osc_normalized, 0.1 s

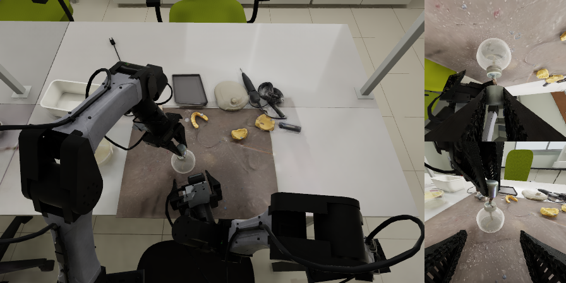R 250 64 46, 96 16 -23, 17 -99 0, 90. L 321 84 99, -33 -43 -84, 77 -63 2, 27. Camera 9 33 714, 47 -5 -88, -12 -99 0

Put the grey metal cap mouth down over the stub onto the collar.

[0.000, 0.000, 0.000, 0.000, 0.000, 0.000, -0.91, 0.001, 0.000, -0.020, 0.009, 0.016, 0.000, 0.56]
